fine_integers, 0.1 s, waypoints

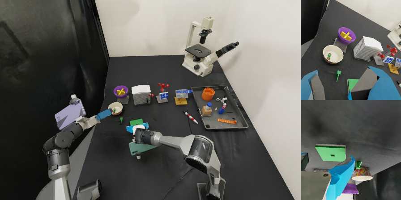R 367 90 40, 60 14 -79, -22 98 0, 113. L 331 258 268, 87 -16 -47, 9 -88 46, 126. Camera -112 -6 858, 66 1 -75, 1 -100 -1
36739,8997,4006,-2765,24709,949,11281,33064,25850,26846,23741,4439,13569,12571

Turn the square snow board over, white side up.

37905,9351,3004,-2710,24586,985,11414,33101,25866,26849,23756,4424,13523,12646
